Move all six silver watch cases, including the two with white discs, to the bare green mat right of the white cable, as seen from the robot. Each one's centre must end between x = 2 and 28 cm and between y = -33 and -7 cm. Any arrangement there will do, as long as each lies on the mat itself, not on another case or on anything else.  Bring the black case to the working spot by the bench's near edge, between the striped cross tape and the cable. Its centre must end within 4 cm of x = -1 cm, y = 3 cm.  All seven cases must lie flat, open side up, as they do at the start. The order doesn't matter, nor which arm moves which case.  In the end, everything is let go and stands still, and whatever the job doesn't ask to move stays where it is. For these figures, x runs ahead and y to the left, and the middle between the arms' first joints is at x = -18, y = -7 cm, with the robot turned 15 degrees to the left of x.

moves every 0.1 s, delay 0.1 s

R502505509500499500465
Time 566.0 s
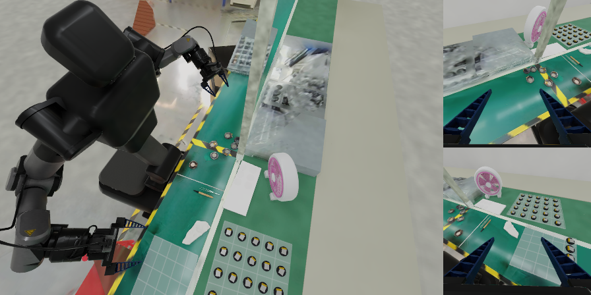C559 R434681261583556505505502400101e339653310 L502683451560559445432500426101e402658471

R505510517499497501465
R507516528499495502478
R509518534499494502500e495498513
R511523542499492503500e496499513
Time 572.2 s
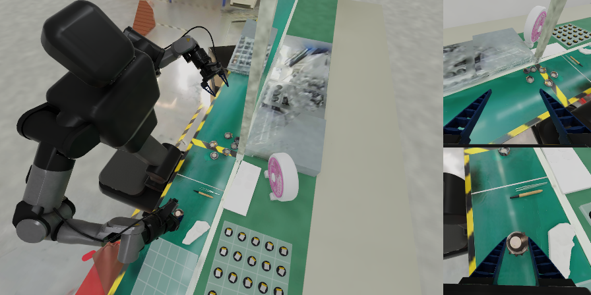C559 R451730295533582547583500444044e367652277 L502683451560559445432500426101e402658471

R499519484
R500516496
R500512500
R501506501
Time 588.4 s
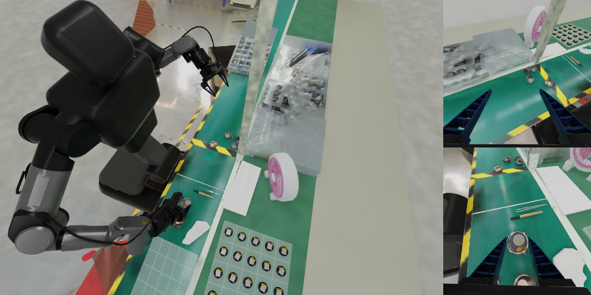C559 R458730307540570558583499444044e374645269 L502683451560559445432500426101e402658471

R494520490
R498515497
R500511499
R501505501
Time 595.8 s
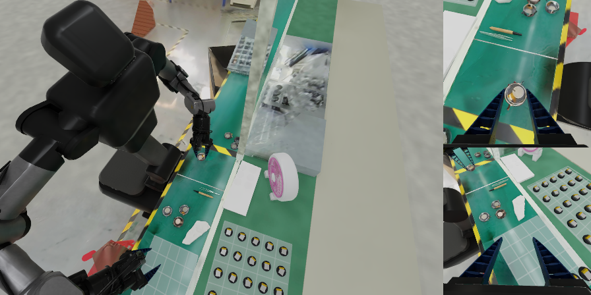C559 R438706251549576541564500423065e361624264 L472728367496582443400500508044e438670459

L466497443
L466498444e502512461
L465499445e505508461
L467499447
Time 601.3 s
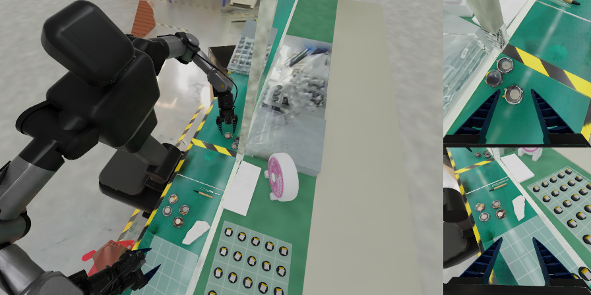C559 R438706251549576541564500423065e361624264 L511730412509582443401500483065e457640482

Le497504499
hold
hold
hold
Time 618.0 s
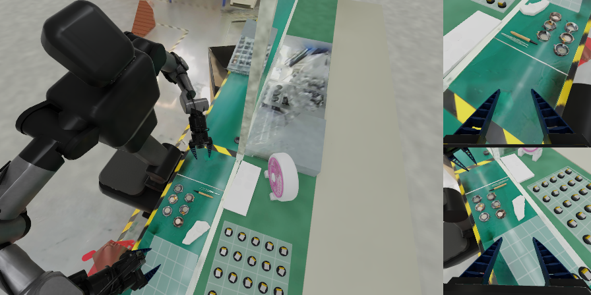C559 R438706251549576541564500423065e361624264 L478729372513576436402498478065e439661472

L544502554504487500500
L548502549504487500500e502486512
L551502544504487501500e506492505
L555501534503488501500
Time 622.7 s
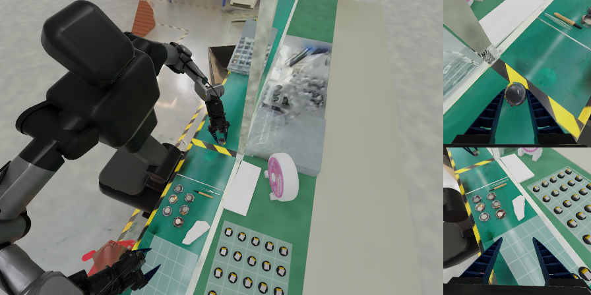C559 R438706251549576541564500423065e361624264 L499728394518582445405500470044e445653478

L445499467499518501490
L445500467500518501490
L450501469500516500490
L454502470499513500490
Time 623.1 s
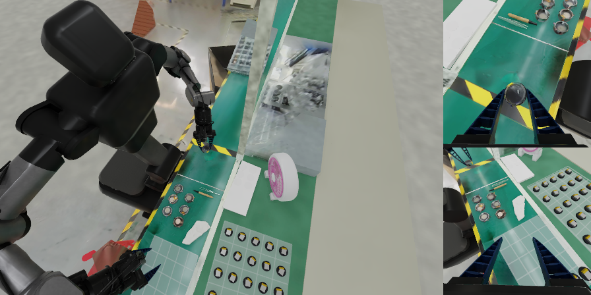C559 R438706251549576541564500423065e361624264 L476728381503582443400500495044e442658475

L461507475500510500490e488518484
L466510478500508500490e486518483
L477515486499504501490
L486520493
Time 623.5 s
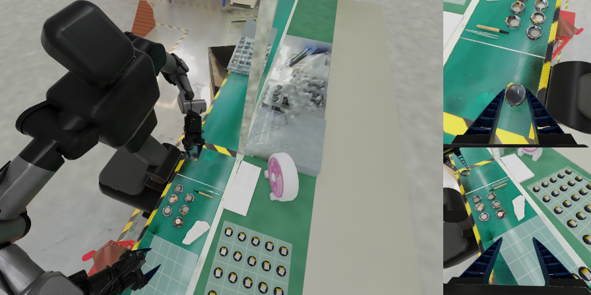C559 R438706251549576541564500423065e361624264 L461731371496582442400501508044e439664469

L494518499
L497513500
L499507501
L499502501
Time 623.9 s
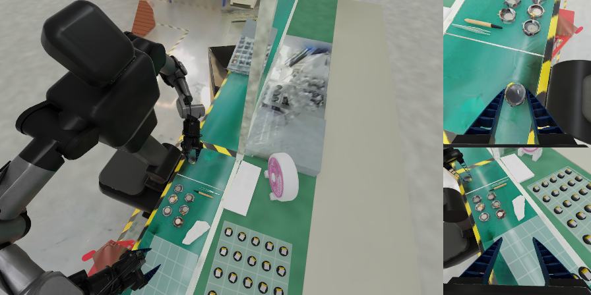C559 R438706251549576541564500423065e361624264 L459737370495581442400500509044e437666467

hold
hold
L500501501501500500522
L500501501501500500522
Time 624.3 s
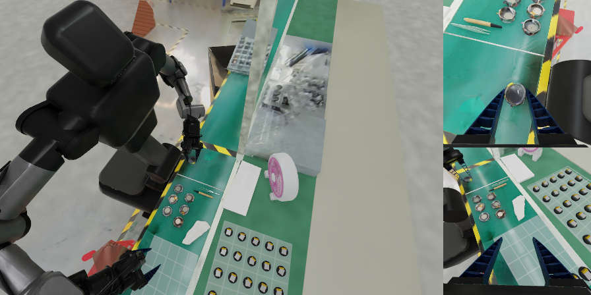C559 R438706251549576541564500423065e361624264 L459738370495582443400500509045e437666467

L500500500500500500519
hold
hold
hold
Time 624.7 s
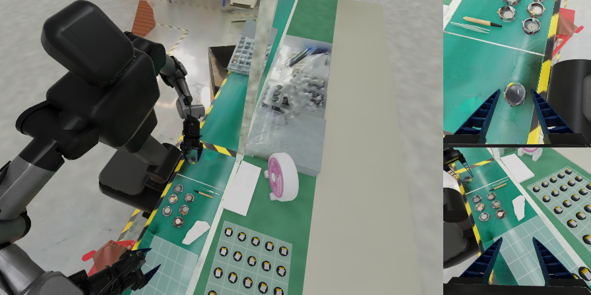C559 R438706251549576541564500423065e361624264 L459738370495582443400500509065e437666467

hold
L500491500
L500482500
L504474505
L506470509499499499500
L512470520499497499500
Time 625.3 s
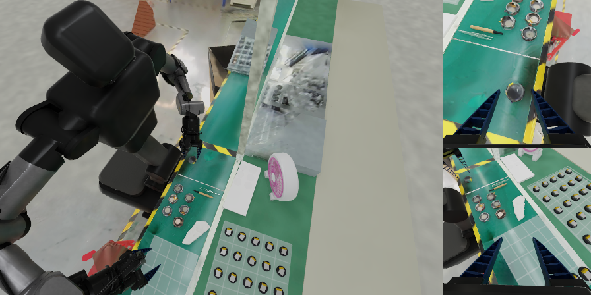C559 R438706251549576541564500423065e361624264 L459730371495581442400500509065e438663470

L515472530498497500500
L520478537498496500500
L521483539499496500500e493467529
L519487536500496500500e492471523
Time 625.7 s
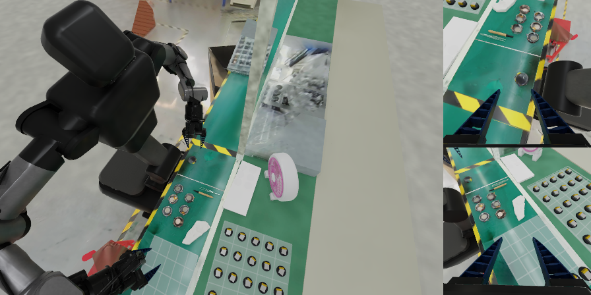C559 R438706251549576541564500423065e361624264 L466719382497579439400500504065e438653481

L517489531499496499500
L512492525
L509495521
L506498511
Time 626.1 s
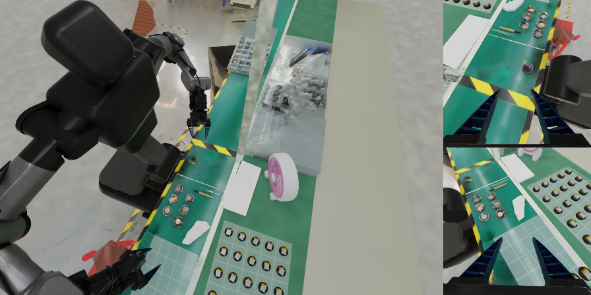C559 R438706251549576541564500423065e361624264 L471714393500578438400500501065e436643488

L503501505
hold
hold
hold
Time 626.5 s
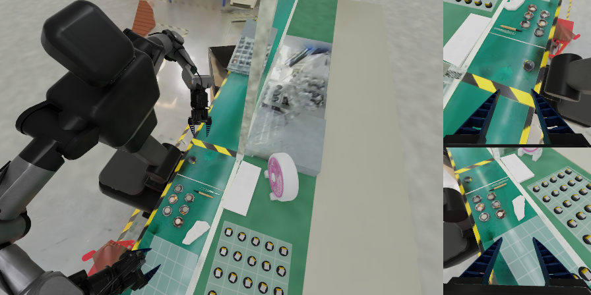C559 R438706251549576541564500423065e361624264 L472714395500579438400501501065e436641489

hold
hold
hold
hold
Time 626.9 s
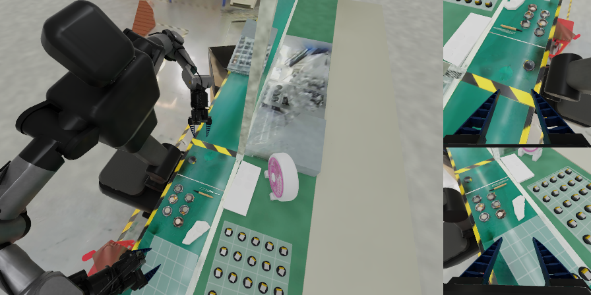C559 R438706251549576541564500423065e361624264 L472714395500579438400501501065e436641489

hold
hold
hold
hold
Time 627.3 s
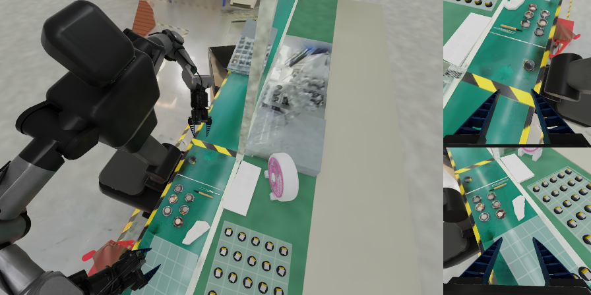C559 R438706251549576541564500423065e361624264 L472714396500579438400501501065e436641489

hold
hold
hold
hold
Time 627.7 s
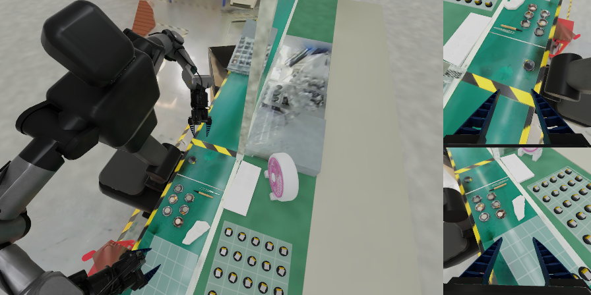C559 R438706251549576541564500423065e361624264 L472714396500579438400501501065e436641489

done
